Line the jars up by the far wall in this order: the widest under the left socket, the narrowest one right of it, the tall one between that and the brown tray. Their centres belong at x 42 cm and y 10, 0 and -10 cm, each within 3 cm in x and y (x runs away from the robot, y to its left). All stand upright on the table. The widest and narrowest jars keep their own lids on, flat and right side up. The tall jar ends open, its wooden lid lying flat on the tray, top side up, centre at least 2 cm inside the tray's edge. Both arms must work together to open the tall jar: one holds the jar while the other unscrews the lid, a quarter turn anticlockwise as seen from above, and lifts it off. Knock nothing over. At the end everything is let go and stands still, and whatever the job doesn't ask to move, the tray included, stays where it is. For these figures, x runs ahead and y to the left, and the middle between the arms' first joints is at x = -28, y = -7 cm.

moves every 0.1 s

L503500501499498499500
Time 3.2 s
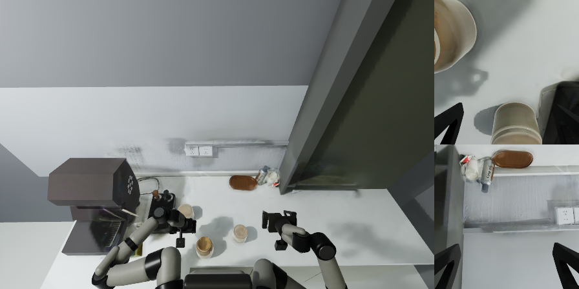C546 R567704342496561579400497497090e607726258 L460778347501600499400501497090e401720286

L506498503498497498500
L513497506494492495500e504494512
L519495510492489493500e505493517
L527490516489484490500
L534489518487481488500
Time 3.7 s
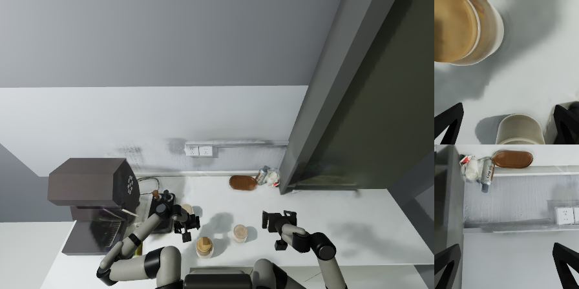C546 R567704342496561579400497497090e607726258 L468778349513598484403509477090e404721292

L544494518482479486500
L552496519480478484500e521512529
L563499521479478484500e528513533
L567499525480479484500
L568506523480480484500
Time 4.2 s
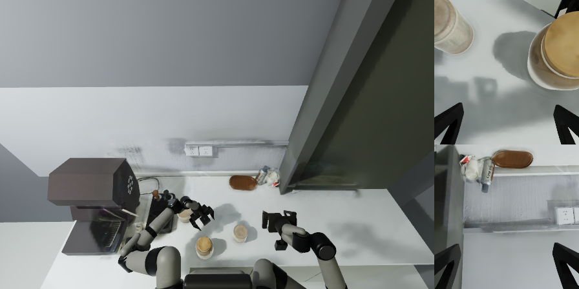C546 R567704342496561579400497497090e607726258 L494779358546580462423514437090e416732304

L566516515479481486500e536523522
L555521510480482489500e530516517
L544519510483484492500
L533511513488487493500
L529509508490489493500
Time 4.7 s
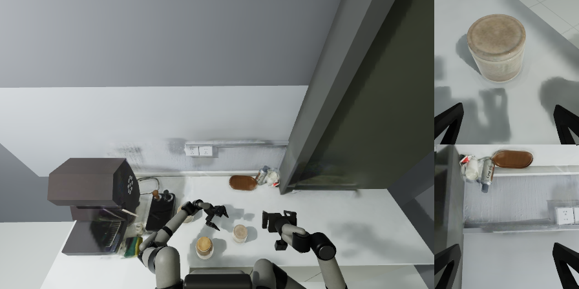C546 R567704342496561579400497497090e607726258 L515789362567559456443503418090e429741311

L520507505493492496500e511504505
L513504505496494497500e506498506
L506500505
L504496506
L503495505
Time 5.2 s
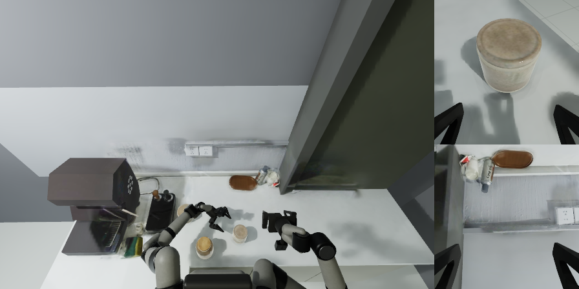C546 R567704342496561579400497497090e607726258 L520793362573552456450498413090e432743311

L502496505
L502496505
L502496504
L502496504
L502496504
L502496504
L502496505
L501497504
L502498502
hold
L501499501
hold
L501499501
L501499502
hold
L503500499
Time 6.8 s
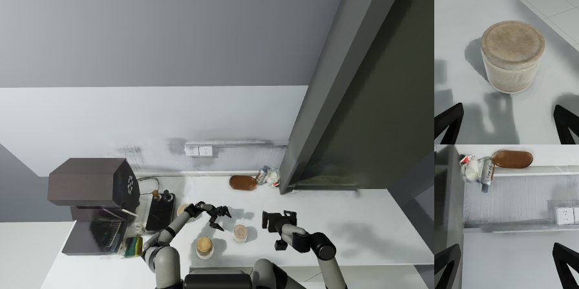C546 R567704342496561579400497497090e607726258 L521792363574552458451499413090e433743311

L504502498
L510506494
L515510490
L521514485
L524517482
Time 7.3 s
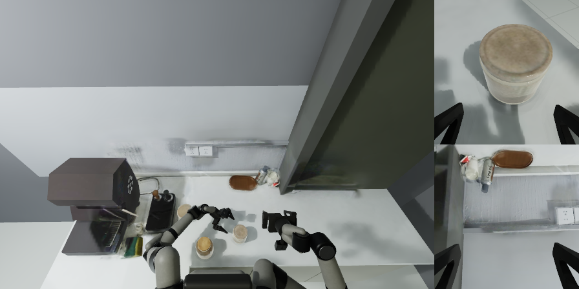C546 R567704342496561579400497497090e607726258 L525794360574553458451500413090e434744311

L524514481
L522510484
L518505489
L517503491
L515501491
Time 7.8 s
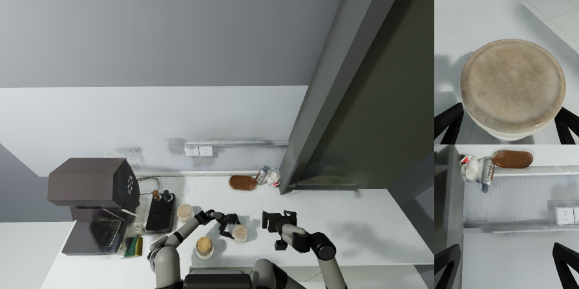C546 R567704342496561579400497497090e607726258 L536798353574552458451499413090e438748310

L515500491
L512501493
L509501495
L505501497500500501473
L502501498500500501473
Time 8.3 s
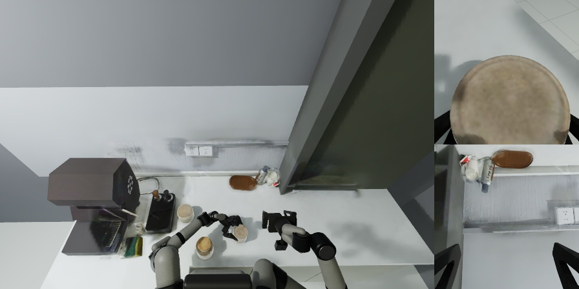C546 R567704342496561579400497497090e607726258 L540798351574552458451499413085e440748310

L501501498500501501479
L501501498500501500479
L501501498500501500479
L502498499
L502495499
L502488499
L501482498
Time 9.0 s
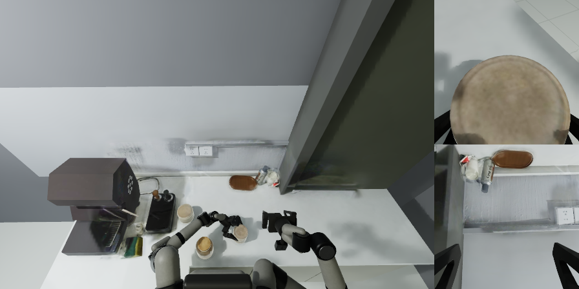C546 R567704342496561579400497497090e607726258 L540797351574553458451498413085e439748310

L502476499
L502474501
L502480500
L501487500
L501493499
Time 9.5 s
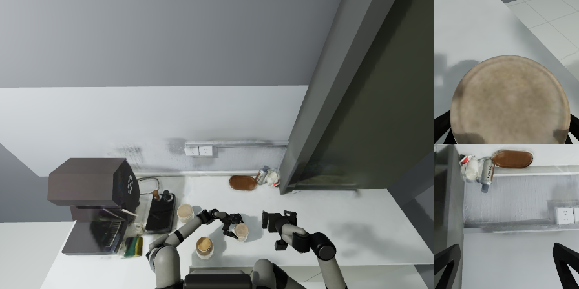C546 R567704342496561579400497497090e607726258 L540790351574553458451498413085e437746311

L501494499
L501494499
L502494499
L502494499
L502494499
L502494499
L502494499
L501496499
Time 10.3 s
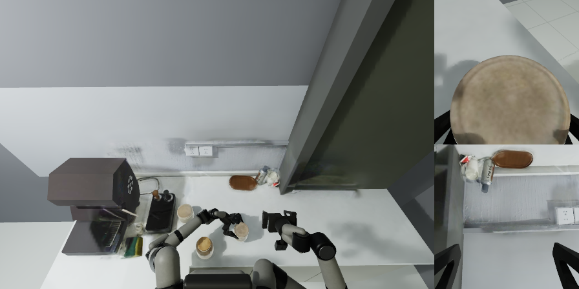C546 R567704342496561579400497497090e607726258 L540789351574553457451499413085e437746311

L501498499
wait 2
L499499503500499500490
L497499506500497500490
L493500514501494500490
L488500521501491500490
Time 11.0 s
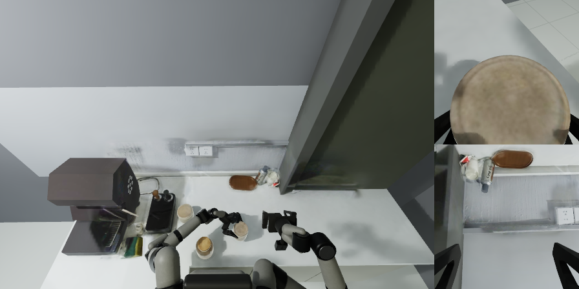C546 R567704342496561579400497497090e607726258 L538789353575553460454498411085e436745311

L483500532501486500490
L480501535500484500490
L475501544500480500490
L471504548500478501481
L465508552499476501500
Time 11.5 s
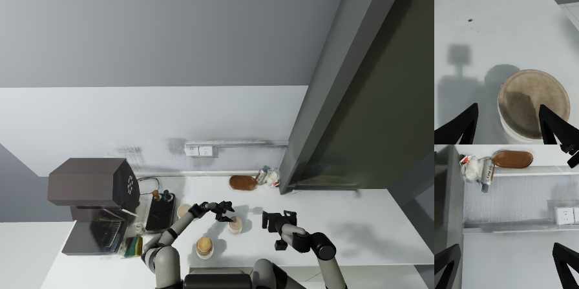C546 R567704342496561579400497497090e607726258 L528785374584552486482501402061e432744310

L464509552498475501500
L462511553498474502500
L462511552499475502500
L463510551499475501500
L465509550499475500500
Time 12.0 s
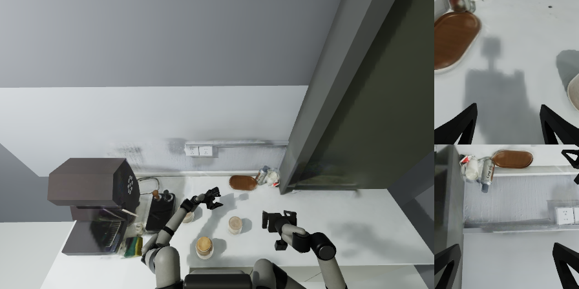C546 R567704342496561579400497497090e607726258 L511786401582553521525501403062e433745310

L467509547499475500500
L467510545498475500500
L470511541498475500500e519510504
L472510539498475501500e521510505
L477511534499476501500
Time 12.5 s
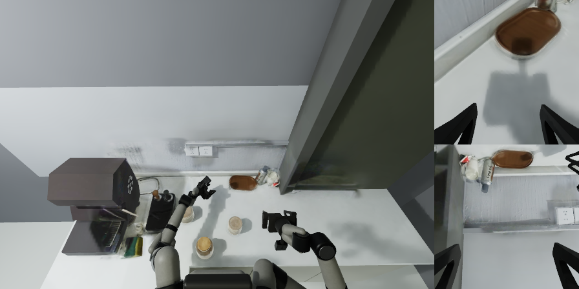C546 R567704342496561579400497497090e607726258 L498786422569552551559499420062e439748312

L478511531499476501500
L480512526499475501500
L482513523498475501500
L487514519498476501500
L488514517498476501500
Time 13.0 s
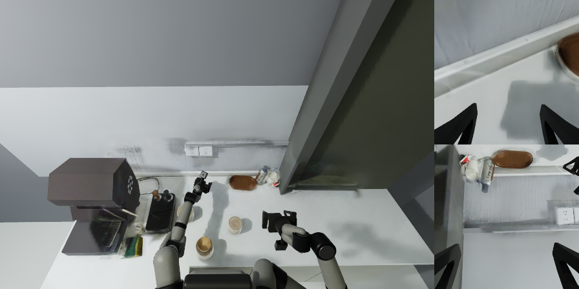C546 R567704342496561579400497497090e607726258 L489788438539552576589500454062e453750316

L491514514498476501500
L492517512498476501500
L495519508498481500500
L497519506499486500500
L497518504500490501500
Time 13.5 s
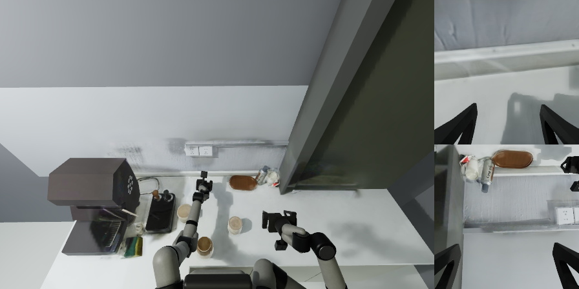C546 R567704342496561579400497497090e607726258 L486795443513554583599498486062e466749320

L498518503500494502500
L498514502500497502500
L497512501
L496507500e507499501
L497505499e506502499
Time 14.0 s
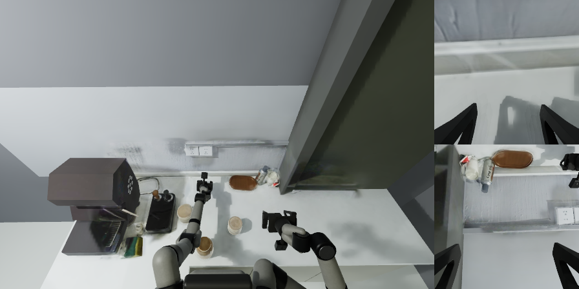C546 R567704342496561579400497497090e607726258 L485799444509554584599499490062e470746323

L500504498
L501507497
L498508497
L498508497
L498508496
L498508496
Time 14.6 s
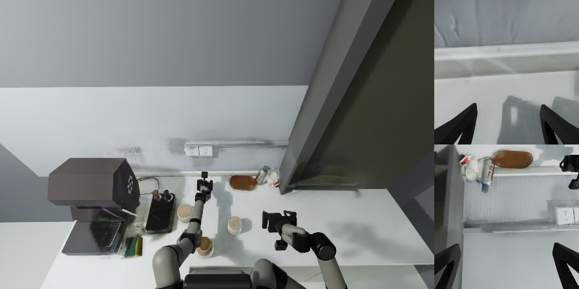C546 R567704342496561579400497497090e607726258 L485798445509553585599499490062e471746323

L498508497
L498507497
L498507497
L498507496
L498507497
L499507494499502501506
L501507492499504501506
L503507485498508501509
L503510478496512501506
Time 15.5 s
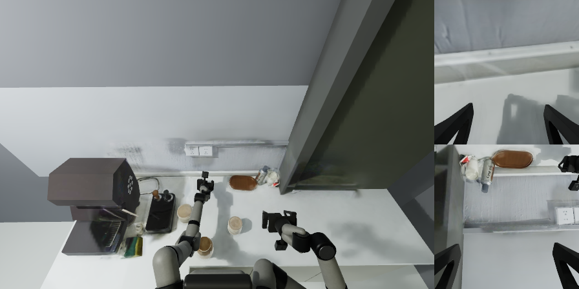C546 R567704342496561579400497497090e607726258 L488795443517551584598499481071e467750319

L505510470496517501509
L505510466496520501507
L508509458496525501510
L509508453496529501506
L510507448496531502509
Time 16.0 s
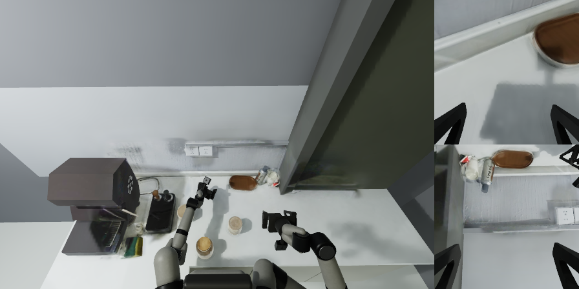C546 R567704342496561579400497497090e607726258 L496792425552553567580496441085e450756309

L509508445496532502506
L510508442498533502500
L510507442499533501500
L511507441500533500500
L511506441501533500500e477493488
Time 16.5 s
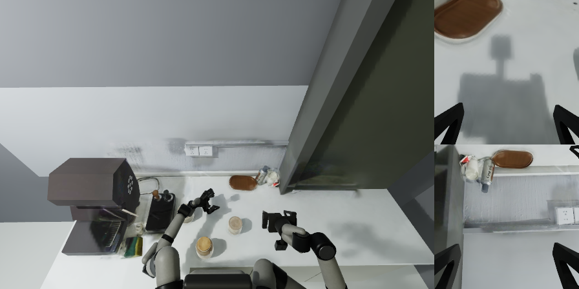C546 R567704342496561579400497497090e607726258 L505792397581553525533494406089e432753302

L510506445502531499500
L510507449502529498500
L508511454501525499500
L504511462502522499500
L502510470501517500500
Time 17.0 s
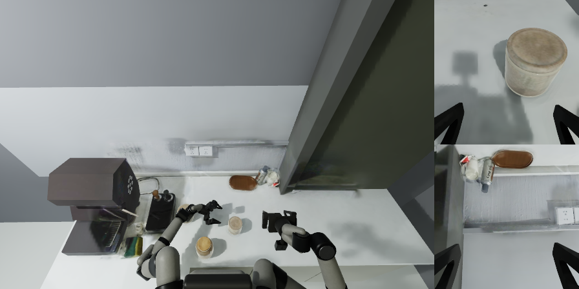C546 R567704342496561579400497497090e607726258 L512791374588547487487498401089e428751300

L502509476501513500500
L500508484501509500500
L498508490500506501500
L497508495500502502500
L498507497
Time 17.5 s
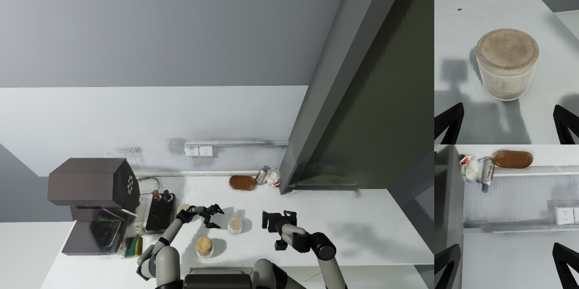C546 R567704342496561579400497497090e607726258 L513792368586545477475498403089e428751300

L497507499
L497507499
L498506498
L498505498
L498505499
L498505499
L498505499
L498505499
L498505499
L498505499
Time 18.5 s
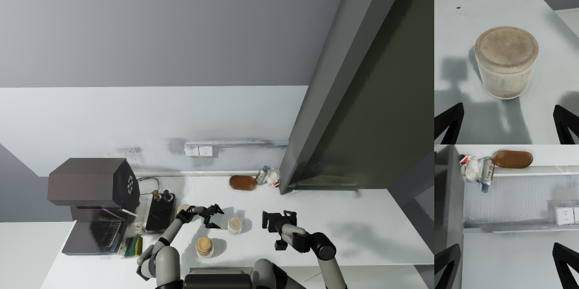C546 R567704342496561579400497497090e607726258 L513792368586546477475499403089e428750300

L499503500
hold
hold
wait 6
L502501500
L505502499
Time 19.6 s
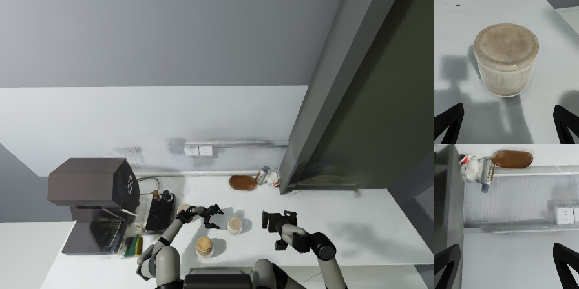C546 R567704342496561579400497497090e607726258 L512793368585547477475499403089e428751300

L511505498
L517506497
L524509496
L527510496
L527509494
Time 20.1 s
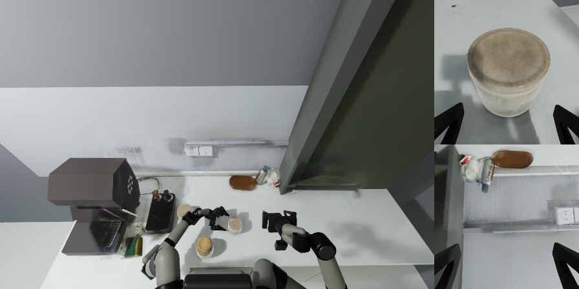C546 R567704342496561579400497497090e607726258 L522797366585547477474500403089e433753301

L524506495
L519503497
L516501497
L515501496
L515501496
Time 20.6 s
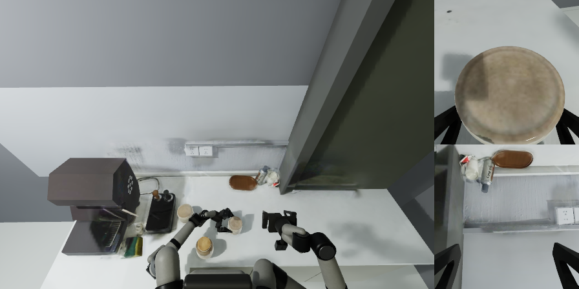C546 R567704342496561579400497497090e607726258 L531798364585547477474500403089e437755302

L512500497
L508500498
L503501499499500500474
L502501499499500500474
L501501500499500500479
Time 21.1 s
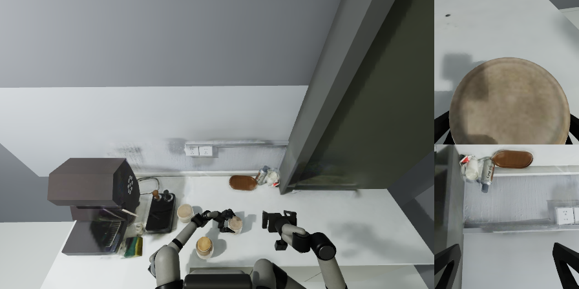C546 R567704342496561579400497497090e607726258 L534798363585547477474500403085e439756302

L500501499499500500479
L500501499499500500479
L499498499
L499496499
L500488499
L500481500
L502475500
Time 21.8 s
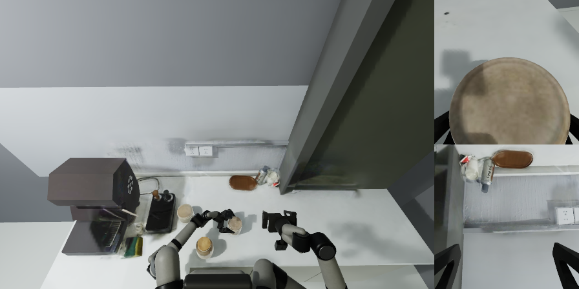C546 R567704342496561579400497497090e607726258 L533796363585548477475498403085e438755301

L503472501
L502476502
L501483501
L501490500
L502491501
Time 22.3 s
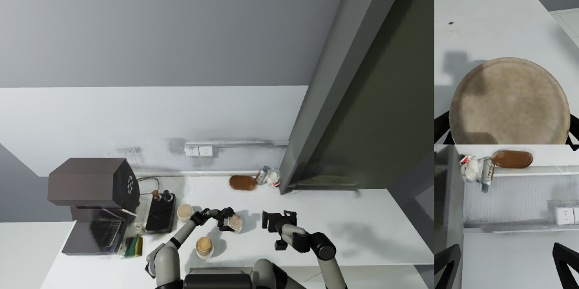C546 R567704342496561579400497497090e607726258 L533791363585548478475499403085e436754302

L502491501
L503492501
L503492501
L503491501
L503491501
L503492501
L503492500
L503492500
L503492500
L503491500
L503491500
L502493501
L501495501
